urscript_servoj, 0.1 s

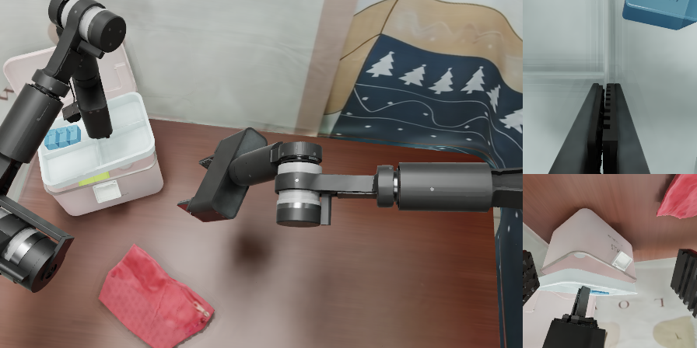R joints -14 92 -9 -87 -118 -46 23, 462 112 216, 17 59 -79, -97 26 -1, 79. L joints -128 -97 113 -76 -11 121 -143, 579 322 165, -14 5 -99, 89 43 -11, 2. Camera 70 -43 1045, 46 5 -89, 11 -99 0
servoj([-0.2481, 1.6140, -0.1519, -1.5127, -2.0639, -0.7952, 0.4022]) # right
rq_move(3) # right
servoj([-2.2273, -1.6881, 1.9799, -1.3252, -0.2004, 2.1185, -2.4930]) # left
rq_move(249) # left

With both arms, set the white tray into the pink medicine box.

rq_move(1) # right
servoj([-2.2222, -1.6692, 2.0112, -1.3092, -0.2301, 2.0959, -2.5118]) # left
rq_move(255) # left
